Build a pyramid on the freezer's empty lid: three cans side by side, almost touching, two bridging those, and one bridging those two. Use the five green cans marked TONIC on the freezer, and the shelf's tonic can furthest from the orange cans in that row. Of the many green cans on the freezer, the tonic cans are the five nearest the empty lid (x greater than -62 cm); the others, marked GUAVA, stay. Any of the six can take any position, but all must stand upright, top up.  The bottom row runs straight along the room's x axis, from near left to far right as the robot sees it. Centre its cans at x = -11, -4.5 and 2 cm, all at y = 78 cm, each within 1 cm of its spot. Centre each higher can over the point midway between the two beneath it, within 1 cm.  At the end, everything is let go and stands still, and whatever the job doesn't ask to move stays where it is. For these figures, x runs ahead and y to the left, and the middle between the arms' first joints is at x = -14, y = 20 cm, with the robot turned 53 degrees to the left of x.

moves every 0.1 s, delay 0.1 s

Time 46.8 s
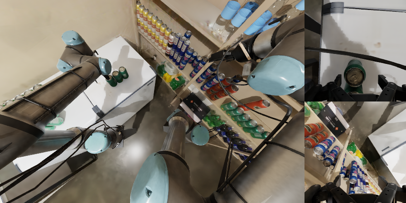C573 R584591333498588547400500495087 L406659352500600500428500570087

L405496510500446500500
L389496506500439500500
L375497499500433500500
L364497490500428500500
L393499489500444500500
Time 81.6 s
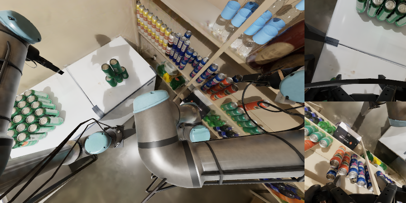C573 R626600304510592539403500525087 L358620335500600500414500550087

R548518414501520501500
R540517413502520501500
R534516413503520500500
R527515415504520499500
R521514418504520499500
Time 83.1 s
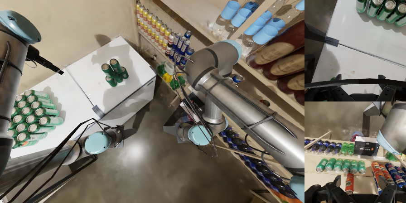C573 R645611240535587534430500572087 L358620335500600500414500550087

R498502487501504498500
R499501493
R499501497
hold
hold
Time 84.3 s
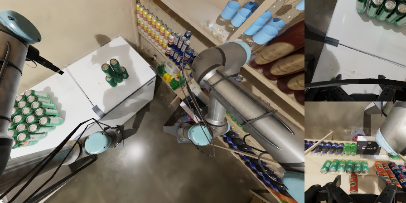C573 R644611236538586534433500575087 L358620335500600500414500550087

R520493475500493500500
R530493465500491500500
R542495456501488499500
R555500449501486499500
R568507444502484499500
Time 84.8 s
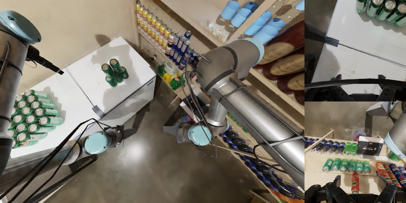C573 R651610228535586537428500570087 L358620335500600500414500550087

R582518443502482498500
R595531445502481498500
R606546450502480498500
R585541465501484499500
R591553472501484499500
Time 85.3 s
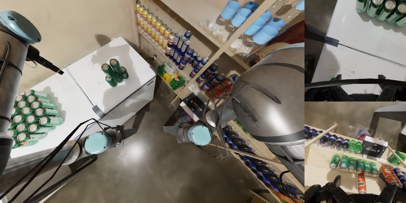C573 R675615211529585544417500555087 L358620335500600500414500550087

R596566482501483499500
R606582490502482499500
R585569495502485499500
R587580505502485499500
R586589514502485499500
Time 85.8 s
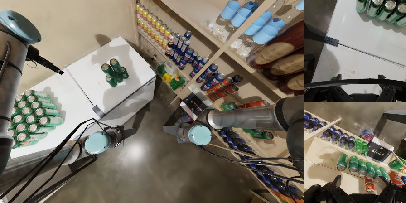C573 R702634205522584550408500540087 L358620335500600500414500550087

R587600523502485499500
R568581521501488499500
R563583526501488499500
R555581530501489500500
R550580532501489500500
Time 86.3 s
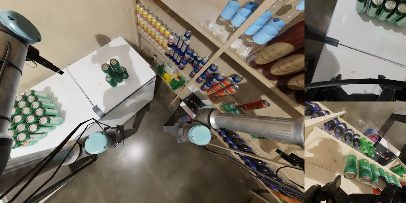C573 R725660210515582554404500527087 L358620335500600500414500550087

R543572531501491500500
R532557525501493500500
R521538517501495500500
R512523511
R507512506
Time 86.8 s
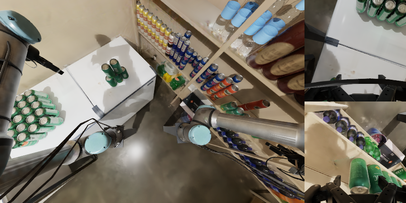C573 R736679218511582557402500519087 L358620335500600500414500550087

R504506503
R503503501
R502502501
hold
hold
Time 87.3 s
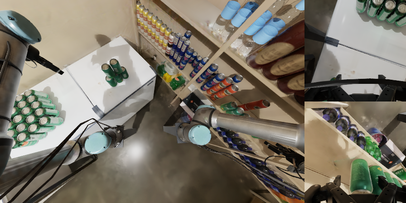C573 R738681219510582557402500518087 L358620335500600500414500550087

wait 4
R497501505500498500500
R494503510500495500500
R492505513500493500500
R493507518500491500500
R495507520500490500500
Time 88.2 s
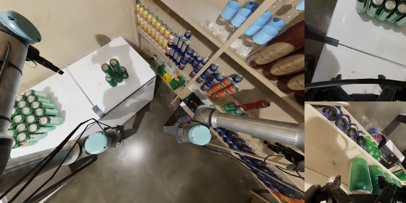C573 R737682221508582557401500514087 L358620335500600500414500550087

R498508522500489500500
R500508522500489500500
R502508523500489500500
R502508523500488500500
R503508523500488500500
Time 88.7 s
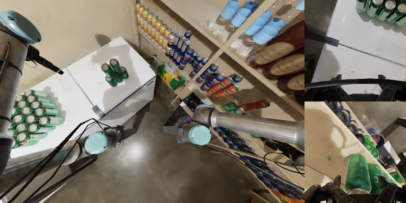C573 R737684227502582558400500504087 L358620335500600500414500550087

R503508523500488500500
R502506517500491500500
R501505513499494500500
R501504510499496500500
R500502505
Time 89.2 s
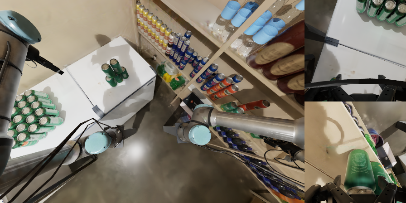C573 R738686233496582558400500493087 L358620335500600500414500550087

R500501502
R500500500500499500460
R500500500500500500460
R499500500500500501460
hold
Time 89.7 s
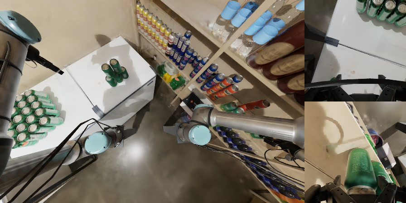C573 R738686234496582557400500492081 L358620335500600500414500550087

R499501500500500501460
R499501500500500500460
R500501500500500500460
R500501500500500500460
hold
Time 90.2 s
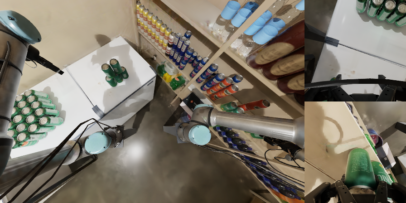C573 R738686234495582557400500492063 L358620335500600500414500550087

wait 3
R500497500
R500494500
R498492497
R497490494
R497489491
R497489489
R498490489
R498491490
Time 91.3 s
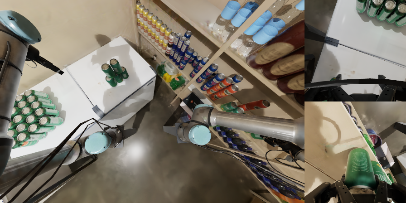C573 R736685233495582557400499492063 L358620335500600500414500550087

R498491490
R498492491
R499492492
R499493493
R499493493
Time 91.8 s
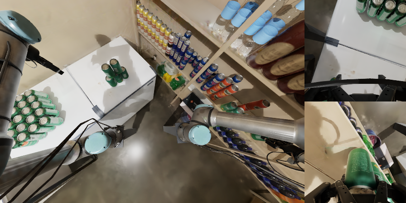C573 R735683230495582557400499492063 L358620335500600500414500550087

R499493494
R500493494
R500494494
R500494495
R500494495
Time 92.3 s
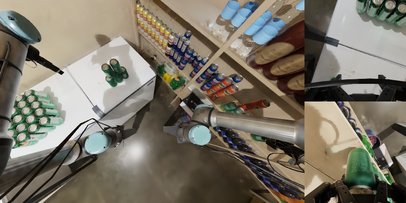C573 R735682229495582557400499492063 L358620335500600500414500550087

R500494495
R500494495
R500494495
R500494495
R500494495
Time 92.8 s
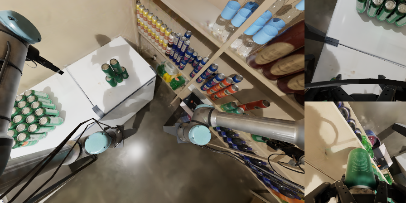C573 R734682228495582557400499492063 L358620335500600500414500550087

R500494495
R500495496
R500495497
R501496497
R501496498
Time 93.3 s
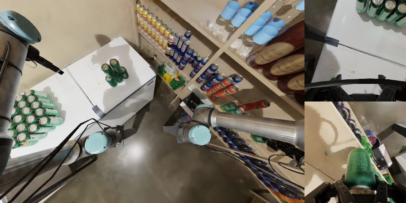C573 R734681227495582557400499492063 L358620335500600500414500550087

R501496498
R501496499
R501497499
R501498500
hold
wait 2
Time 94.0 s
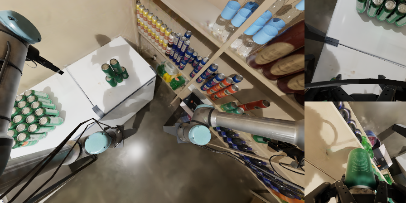C573 R734680226495582557400500492063 L358620335500600500414500550087

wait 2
R493498498
R475490491499498500490
R447479482498495500490
R412468475497492500490
R378460473497488500490
R396467480497490500490
R374467486498488500490
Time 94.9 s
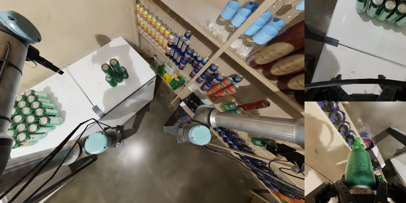C573 R717673221493583555401500486063 L358620335500600500414500550087

R357471496499487501490
R383478499499489501490
R367482509500487501490
R361489521501486501490
R388494520501489501490
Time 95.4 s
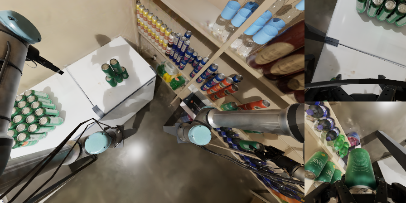C573 R679664219486584552403500474063 L358620335500600500414500550087

R384499528502488501490
R391505533503488501490
R400508535504489501490
R419509531503491501490
R445508522503494501490
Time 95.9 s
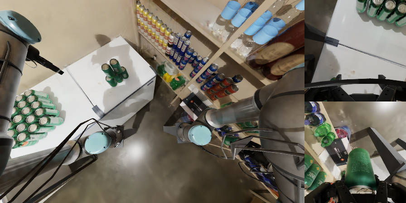C573 R645663227479583552407500462063 L358620335500600500414500550087

R467506514502496501490
R482504508
R491502504
R495501502
R497501501
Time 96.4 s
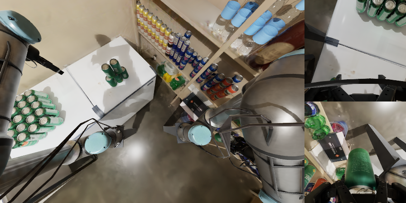C573 R635665232476582552409500458063 L358620335500600500414500550087

R498501501
hold
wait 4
R502498503
R503495512499499499490
R506489527498497499490
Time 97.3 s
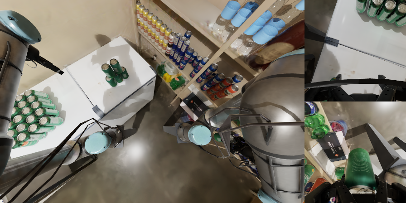C573 R634665232476582552409500458063 L358620335500600500414500550087

R507482546497495499490
R505474566497494499490
R500467584497492499490
R491461599497491499490
R478457611497489498490
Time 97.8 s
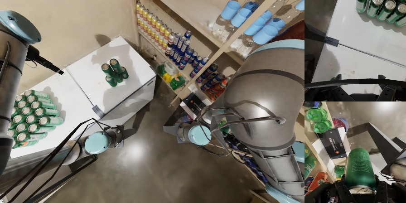C573 R636659247474583549411499454063 L358620335500600500414500550087

R461454619498488498490
R465464593499491498490
R451463592500490499490
R437462590501490499490
R420459591502488500490
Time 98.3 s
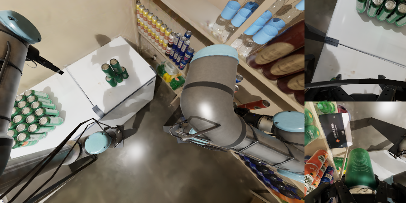C573 R627648278470584544417499444063 L358620335500600500414500550087

R433467570501491500490
R423467564502490501490
R418469555502490501490
R412469549502490502490
R413471541503491502490
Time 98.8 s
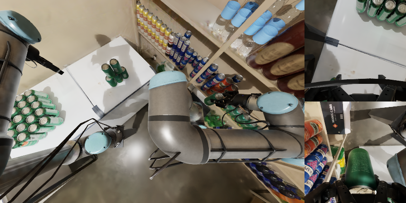C573 R605637301465584542423500436063 L358620335500600500414500550087

R422475531502492502490
R440481521502494501490
R460487512501496501490
R477492507
R488495503
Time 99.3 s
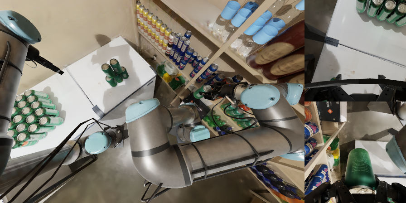C573 R584631310460582541428500430063 L358620335500600500414500550087

R494497502
R497498501
hold
hold
hold
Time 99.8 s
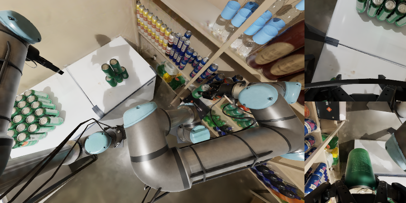C573 R582630310460582541429500430063 L358620335500600500414500550087

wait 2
R501500500
R501498502499499500490
R501494504498498499490
R501490508496497499490
R501486512494496498490
R500482518493495497490
R498478526492495496490
R496475534491494495490
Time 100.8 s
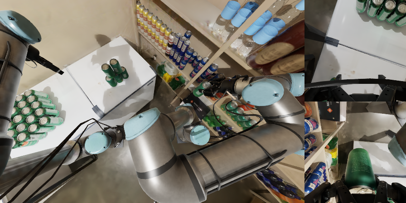C573 R582626313460584536431498427063 L358620335500600500414500550087

R492473544491494494490
R486471555492494493490
R477471566493494492490
R465470577495494491490
R450471586496494491490
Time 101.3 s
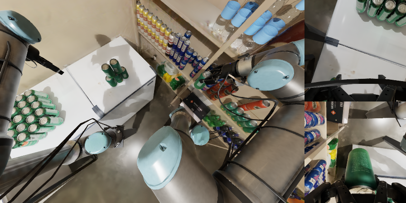C573 R579618327463589526436495424063 L358620335500600500414500550087

R433472594498495492490
R413474598500495493490
R427481576501497495490
R410483575503497496490
R392484572504497497490
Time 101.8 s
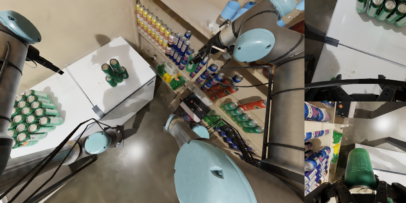C573 R561610353469593522440499420063 L358620335500600500414500550087

R410488556504497498490
R388488555505497499490
R367490550506497501490
R390493538505498501490
R369493533505498503490
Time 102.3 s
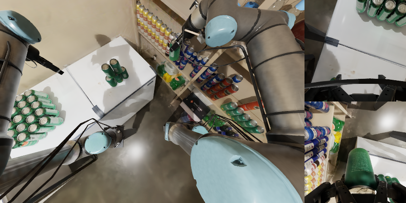C573 R530606372470592525442503419063 L358620335500600500414500550087

R402496521504499503490
R380496516504498504490
R360497507504498506490
R383498503503498505490
R367499494504498506490
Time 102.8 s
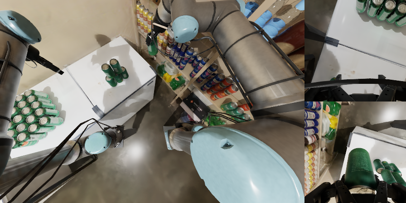C573 R494604379466590529444505418063 L358620335500600500414500550087

R359500483503498507490
R388501484503498506490
R381502475502498507490
R382503468502498508490
R382503462501498508490
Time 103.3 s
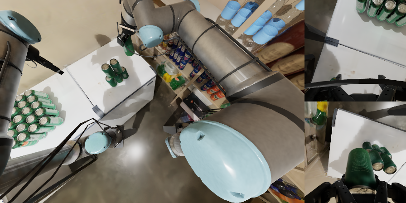C573 R457604376460586531445504417063 L358620335500600500414500550087

R389503459501498508490
R406503461501498507490
R430503469501499505490
R455502479500499504490
R474502488
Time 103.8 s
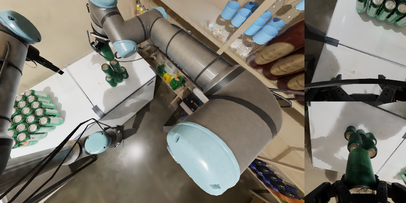C573 R426604365453583531447501415063 L358620335500600500414500550087

R487501494
R494501498
R497501499
hold
hold
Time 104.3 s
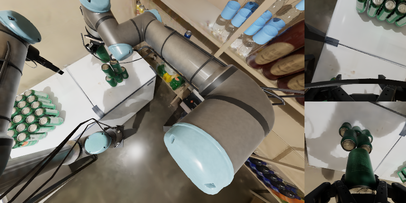C573 R421604363451582530447500415063 L358620335500600500414500550087

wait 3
R501506501
R501512502
R502518503
R502523503
R502523503
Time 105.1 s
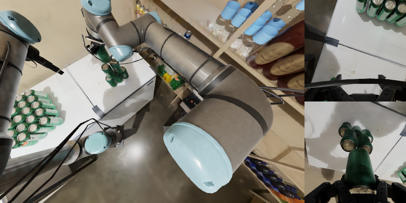C573 R421607363451582530447500415063 L358620335500600500414500550087

R501522503
R501520502
R501517501
R501514501
R501511500
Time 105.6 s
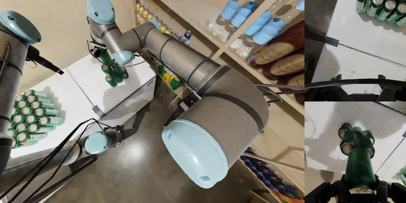C573 R422613363451582530447500415063 L358620335500600500414500550087

R501508500
R501506500500500500525
R501504500500500500525
R500503500500500500525
R500502500500500499525
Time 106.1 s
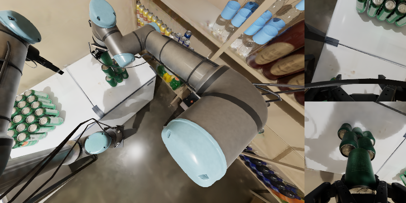C573 R422615363451582530447500415064 L358620335500600500414500550087

R500502500500501499523
R501502500500501499506
hold
hold
hold
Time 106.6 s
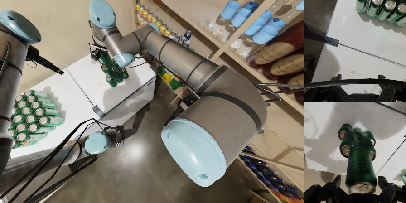C573 R422615364452582531446500416088 L358620335500600500414500550087

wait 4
R502494499
R504488498
R506483497
R507478496
R508477496
